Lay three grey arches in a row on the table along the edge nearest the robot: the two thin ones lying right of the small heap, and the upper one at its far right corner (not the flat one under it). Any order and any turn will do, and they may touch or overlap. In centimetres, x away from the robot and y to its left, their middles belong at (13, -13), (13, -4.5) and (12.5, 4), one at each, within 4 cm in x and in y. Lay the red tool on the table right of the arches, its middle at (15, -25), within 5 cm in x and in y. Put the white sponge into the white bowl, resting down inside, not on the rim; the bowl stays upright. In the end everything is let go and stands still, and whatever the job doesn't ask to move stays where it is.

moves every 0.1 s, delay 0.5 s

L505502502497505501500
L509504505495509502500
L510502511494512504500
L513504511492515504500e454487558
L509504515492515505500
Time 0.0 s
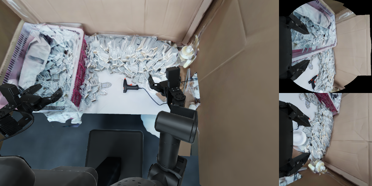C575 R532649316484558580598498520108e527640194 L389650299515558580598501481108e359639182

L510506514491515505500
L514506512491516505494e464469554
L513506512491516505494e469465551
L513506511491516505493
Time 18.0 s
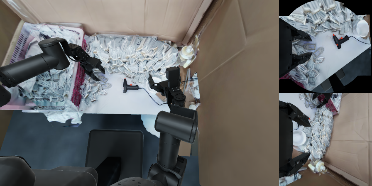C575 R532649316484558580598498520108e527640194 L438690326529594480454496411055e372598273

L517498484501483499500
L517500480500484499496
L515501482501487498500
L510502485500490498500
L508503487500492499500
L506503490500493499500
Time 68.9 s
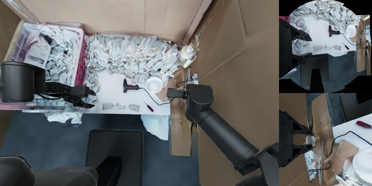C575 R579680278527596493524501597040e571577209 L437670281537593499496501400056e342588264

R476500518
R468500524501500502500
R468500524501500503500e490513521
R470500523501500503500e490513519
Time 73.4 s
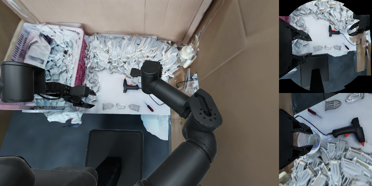C575 R529695312515599496523500597052e549597245 L437670281537593499496501400057e342588264

R500455498501499500506
R505448494501499500506
R514448488501500500521
R519451483501500500518
R514472488500500500513
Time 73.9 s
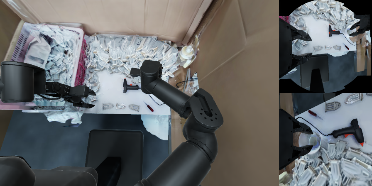C575 R528692311515599496524501597052e550595244 L437670281537593499496501400057e342588264

R505490497500500500505
hold
hold
hold
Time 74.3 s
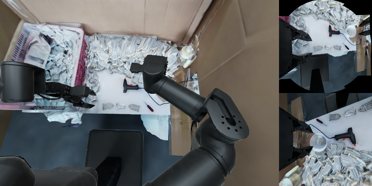C575 R531673307515599496523501597065e556586241 L437670281537593499496501400057e342588264

hold
hold
hold
hold
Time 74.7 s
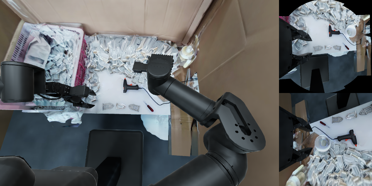C575 R534668305515599496523500597074e560583237 L437670281537593499496501400057e342588264

hold
hold
hold
hold
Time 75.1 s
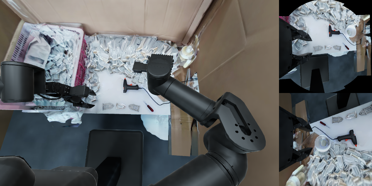C575 R534668305515599496523500597074e560583237 L437670281537593499496501400057e342588264

hold
hold
hold
hold
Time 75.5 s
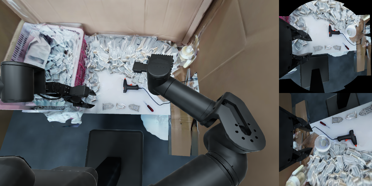C575 R534668305515599496523500597074e560583237 L437670281537593499496501400057e342588264

done
